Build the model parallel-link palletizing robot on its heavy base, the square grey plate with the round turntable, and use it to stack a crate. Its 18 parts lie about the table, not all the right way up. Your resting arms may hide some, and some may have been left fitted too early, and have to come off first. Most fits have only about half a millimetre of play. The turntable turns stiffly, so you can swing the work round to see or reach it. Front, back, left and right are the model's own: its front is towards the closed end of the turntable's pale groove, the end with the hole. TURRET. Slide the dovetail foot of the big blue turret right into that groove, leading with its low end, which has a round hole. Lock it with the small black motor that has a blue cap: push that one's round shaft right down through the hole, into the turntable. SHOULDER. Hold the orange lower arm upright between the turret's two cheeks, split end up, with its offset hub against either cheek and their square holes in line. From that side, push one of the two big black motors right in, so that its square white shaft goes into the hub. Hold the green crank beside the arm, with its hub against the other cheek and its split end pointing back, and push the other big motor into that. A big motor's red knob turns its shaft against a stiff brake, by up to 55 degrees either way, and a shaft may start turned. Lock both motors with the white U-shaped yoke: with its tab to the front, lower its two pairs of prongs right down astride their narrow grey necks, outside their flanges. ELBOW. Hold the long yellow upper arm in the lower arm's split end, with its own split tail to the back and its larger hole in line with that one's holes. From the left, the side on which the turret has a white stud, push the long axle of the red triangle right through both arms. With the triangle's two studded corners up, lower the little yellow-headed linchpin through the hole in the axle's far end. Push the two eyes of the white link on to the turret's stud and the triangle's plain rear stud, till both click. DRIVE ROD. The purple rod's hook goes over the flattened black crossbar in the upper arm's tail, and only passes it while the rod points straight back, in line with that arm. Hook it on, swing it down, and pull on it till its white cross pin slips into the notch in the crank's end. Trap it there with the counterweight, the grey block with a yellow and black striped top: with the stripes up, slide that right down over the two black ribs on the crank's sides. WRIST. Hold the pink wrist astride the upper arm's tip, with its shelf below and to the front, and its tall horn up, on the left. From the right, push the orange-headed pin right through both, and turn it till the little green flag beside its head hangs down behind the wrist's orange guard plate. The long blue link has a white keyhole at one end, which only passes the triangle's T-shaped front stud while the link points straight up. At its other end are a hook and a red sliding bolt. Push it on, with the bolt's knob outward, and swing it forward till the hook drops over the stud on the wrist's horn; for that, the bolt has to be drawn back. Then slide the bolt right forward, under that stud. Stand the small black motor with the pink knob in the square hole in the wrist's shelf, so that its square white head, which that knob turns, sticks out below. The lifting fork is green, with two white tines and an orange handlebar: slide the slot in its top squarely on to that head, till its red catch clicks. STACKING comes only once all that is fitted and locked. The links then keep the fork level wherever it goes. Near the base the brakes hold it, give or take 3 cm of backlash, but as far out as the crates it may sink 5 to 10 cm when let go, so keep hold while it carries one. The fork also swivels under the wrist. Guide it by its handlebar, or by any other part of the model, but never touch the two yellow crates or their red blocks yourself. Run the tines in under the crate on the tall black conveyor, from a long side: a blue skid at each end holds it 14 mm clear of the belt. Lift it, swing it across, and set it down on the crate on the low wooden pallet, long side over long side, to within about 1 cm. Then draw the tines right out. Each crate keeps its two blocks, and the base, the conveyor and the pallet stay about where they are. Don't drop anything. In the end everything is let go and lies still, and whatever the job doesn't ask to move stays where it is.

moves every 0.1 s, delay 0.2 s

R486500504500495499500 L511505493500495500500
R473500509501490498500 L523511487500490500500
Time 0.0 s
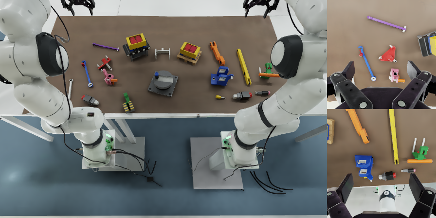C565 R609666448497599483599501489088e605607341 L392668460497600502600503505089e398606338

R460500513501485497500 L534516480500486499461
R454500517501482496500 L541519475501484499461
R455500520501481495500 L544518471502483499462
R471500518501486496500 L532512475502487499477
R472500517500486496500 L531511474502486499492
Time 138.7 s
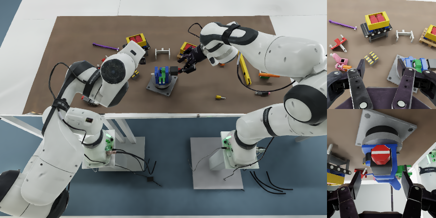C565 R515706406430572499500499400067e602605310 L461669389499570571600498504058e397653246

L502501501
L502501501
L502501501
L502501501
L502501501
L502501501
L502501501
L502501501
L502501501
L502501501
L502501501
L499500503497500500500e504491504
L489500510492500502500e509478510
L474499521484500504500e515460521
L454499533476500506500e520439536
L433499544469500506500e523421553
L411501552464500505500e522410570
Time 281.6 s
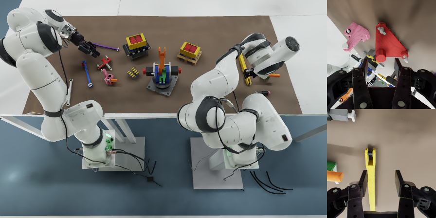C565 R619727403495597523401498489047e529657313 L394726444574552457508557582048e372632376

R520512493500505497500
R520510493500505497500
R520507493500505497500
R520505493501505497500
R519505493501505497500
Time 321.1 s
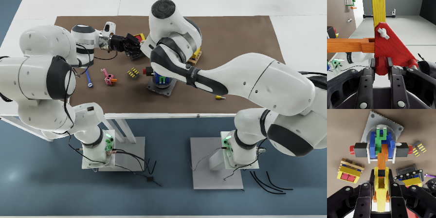C565 R494672391498596529400498498021e588611294 L478670405597503475502400498023e408605320

R498500500 L502501499517499499490
R498500500 L503501499517499500490
R497500500 L504500499509499501490
R497500500 L504500499502499501490
R497500500 L505500499496498502490
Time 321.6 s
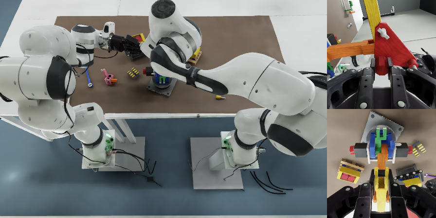C565 R494672391498596529400498498021e588611294 L478671405597504475499401484023e408605320

R497500500 L505500499491498501490
R497500500 L506500499487498501490
R498500501 L506500499485498500490
L506500499485498500490
L506500500484498499490
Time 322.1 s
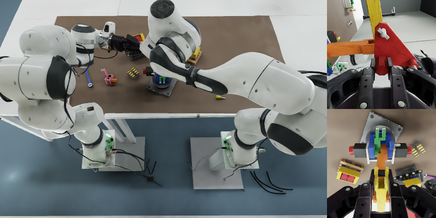C565 R493672390498596528400498498021e588610294 L478671404597503475501400491023e408605320

L507500500484498498490
L507500500483498498490
L507500500484497498490
L508500500485497498490
L508500500493497498490
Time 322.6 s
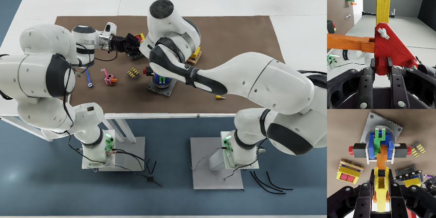C565 R493672390498596528400498498021e588610294 L478670404597500474503401510023e407605322

L508500499501498498490
L508501499507498498490
L508501498512498498490
L508501498516498499490
R501500500 L508501498517498499490
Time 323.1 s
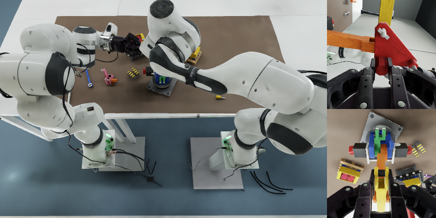C565 R493672391498596528400498498021e588610295 L479670405597498475502401515023e407605323

R502500500 L509500498514498500490
R503500500 L508500498510498501490
R503500500 L507500498507498501490
R503500499 L506500498505498501490
R503500499 L506500497504498501490
